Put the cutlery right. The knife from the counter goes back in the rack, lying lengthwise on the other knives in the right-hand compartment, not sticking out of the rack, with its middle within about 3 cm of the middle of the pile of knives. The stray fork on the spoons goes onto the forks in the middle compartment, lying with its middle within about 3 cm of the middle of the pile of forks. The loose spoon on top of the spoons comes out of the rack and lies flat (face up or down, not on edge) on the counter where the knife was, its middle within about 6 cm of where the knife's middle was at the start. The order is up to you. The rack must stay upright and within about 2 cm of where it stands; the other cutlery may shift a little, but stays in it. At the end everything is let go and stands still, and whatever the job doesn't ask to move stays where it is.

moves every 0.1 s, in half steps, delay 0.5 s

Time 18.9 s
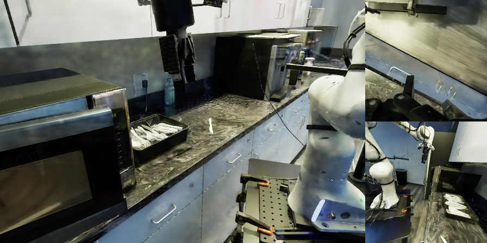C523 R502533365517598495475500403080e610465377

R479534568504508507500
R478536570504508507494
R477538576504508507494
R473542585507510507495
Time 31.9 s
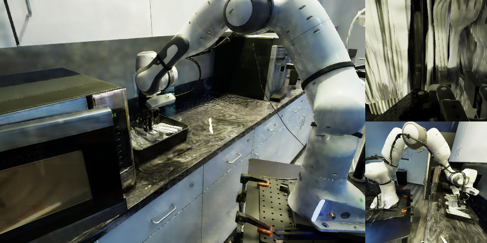C523 R457613485494600507432501426021e549493421

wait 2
R510480496504500502500
R518458491507500507500
R531438490511500510500
R547420485512500511500
R576424492507510507500
R598432502504518502500
R590450504503520501500
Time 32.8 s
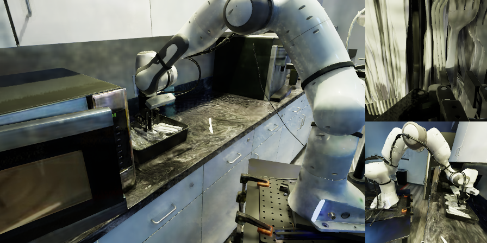C523 R456612484493600506433500426021e549493420

R597466512500524500500
R599476515499530498500
R604480519499534498500
R609480523499536498500
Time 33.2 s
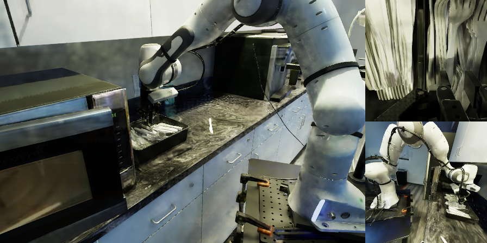C523 R459604485489599509432499427021e553487418

R611476522497536499500
R610476521497536499500
R610474521496536498500
R611474518496536498500
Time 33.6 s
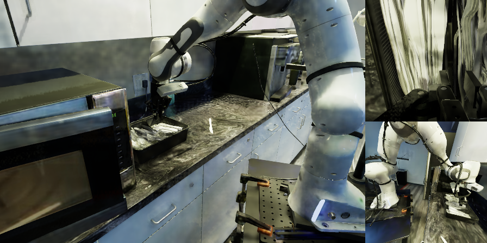C523 R470599490490599510425499434021e560482416

R608474517497536499500
R606476518497536499500
R608476517497538499500
R605478516496536498500
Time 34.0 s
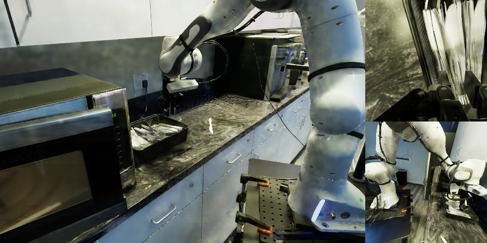C523 R484598496493599509416499446021e564479416

R605478516496536498505
R603478518497536499505
R602478519497538499500
R603478518497538499500
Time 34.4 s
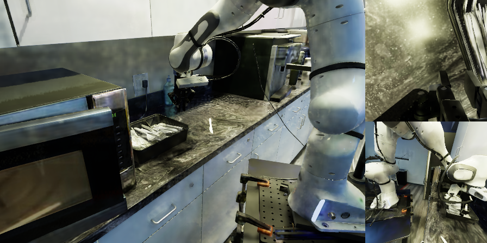C523 R497595503495599509408499460021e569477415

R597478515497536499500
R586480509497532499500
R573482503497528499500
R548486493498520501500
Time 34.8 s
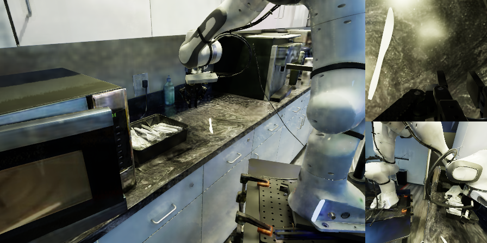C523 R511593509497600508403499474027e573475415

R540488492498518501500
R537488491500518500500
R540488492500518500500
R538488493500516500500
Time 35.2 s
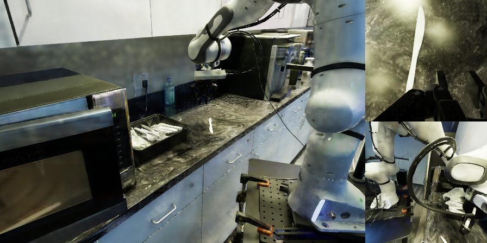C523 R524591515499600506401500488027e576474416

R537488491500514500500
R534488490499514498500
R534488490499514498500
R532488491500514500500
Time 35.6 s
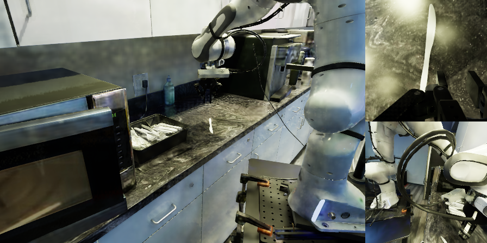C523 R528590517500600506400500495027e577474416

R528488492500512500500
R521490489500510500500
R518490487500510500500
R514490484500508500500
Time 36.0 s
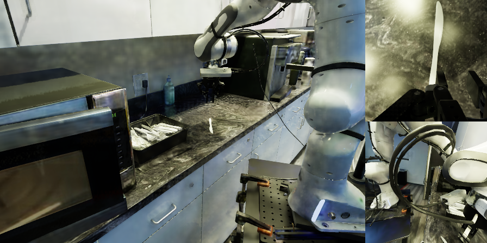C523 R532590518500600505400500498027e578474416

R512490485500508500500
R512492485500506500500
R510494486
R507498489
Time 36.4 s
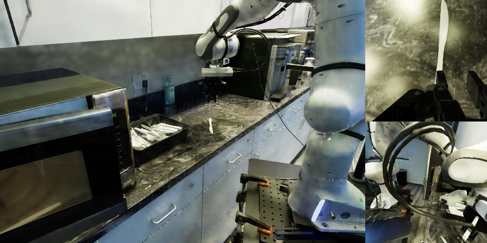C523 R534590519500600505400500500027e579474416

R503500493
hold
hold
R499502506
